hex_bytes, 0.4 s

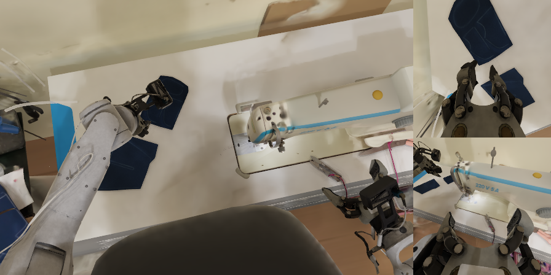R 311 825 133, -45 30 84, 87 -3 48, 121. L -175 984 312, 16 91 38, 55 24 -80, 25. Camera 1035, 0 97 25, 100 0 0

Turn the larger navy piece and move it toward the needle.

8008008008008008000007B690075D62C95FD03C7A
